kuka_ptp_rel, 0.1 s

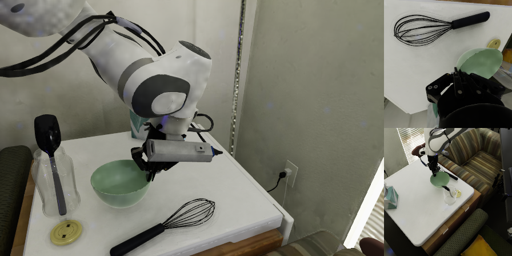R joints -10 57 9 -76 13 127 -67, 714 16 85, -7 30 -95, -79 56 24, 6. Camera 328 -347 492, 75 48 -45, 55 -83 4

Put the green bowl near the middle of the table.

PTP_REL {A1 -0.04, A2 0.01, A3 0.01, A4 0.06, A5 0.04, A6 -0.08, A7 -0.10}
GRIP(0.3)
